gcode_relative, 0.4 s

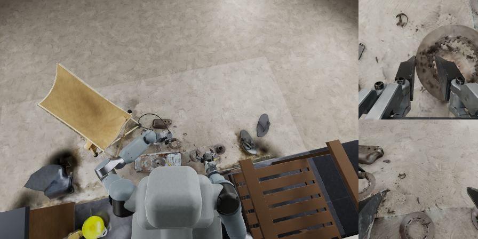R 281 -199 246, 77 15 -62, 16 -99 -3, 101. L 393 17 101, 11 -55 -83, -98 -19 0, 25. Camera 65 -17 1612, 31 -1 -95, -3 -100 0

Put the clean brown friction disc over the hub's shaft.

T2 G91 G1 X-66.6 Y73.8 Z15.6 A-0.2 B0.1 C7.3 S10.5
